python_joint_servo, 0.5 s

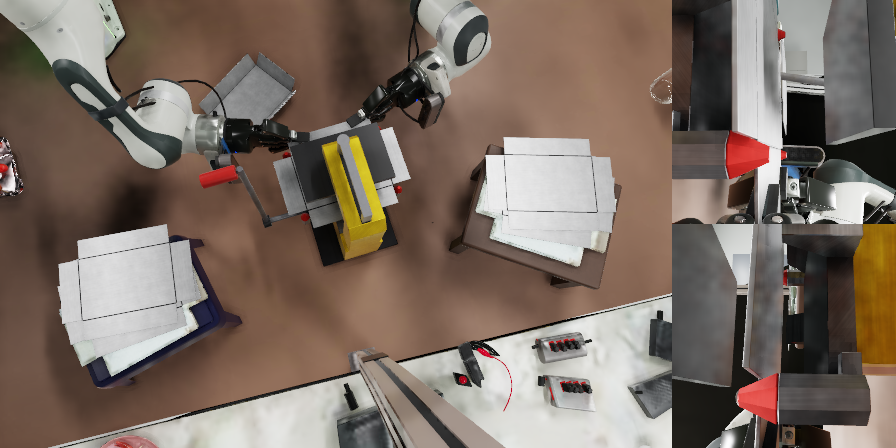R joints 17 30 15 -126 133 112 -80, 483 -24 179, 27 96 1, 2 1 -100, 3. L joints -16 23 -13 -138 -135 108 81, 471 90 179, 36 -93 -1, -1 -2 100, 3. Camera 872 -43 1078, -20 5 -98, 23 97 0
right.servo_j([0.303, 0.529, 0.257, -2.206, 2.317, 1.949, -1.401])
right.gripper.move(0.003)
left.servo_j([-0.271, 0.403, -0.221, -2.406, -2.365, 1.893, 1.411])
left.gripper.move(0.003)

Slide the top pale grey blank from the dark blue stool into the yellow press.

right.servo_j([0.302, 0.579, 0.251, -2.178, 2.314, 1.922, -1.430])
right.gripper.move(0.000)
left.servo_j([-0.265, 0.456, -0.216, -2.380, -2.358, 1.864, 1.435])
left.gripper.move(0.000)
